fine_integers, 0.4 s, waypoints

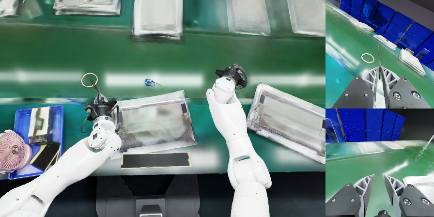R 665 -410 137, 73 -54 -42, -55 -83 11, 24. L 531 227 132, 91 25 -34, 39 -80 45, 4. Camera 150 3 933, 37 -6 -93, -2 -100 6
66541,-40967,13662,22818,-5977,13931,2352,53101,22688,13208,22917,9199,17167,384

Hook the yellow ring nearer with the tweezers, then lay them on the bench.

66529,-40973,13642,22809,-5979,13941,2376,41216,26551,4634,27715,4667,15427,0
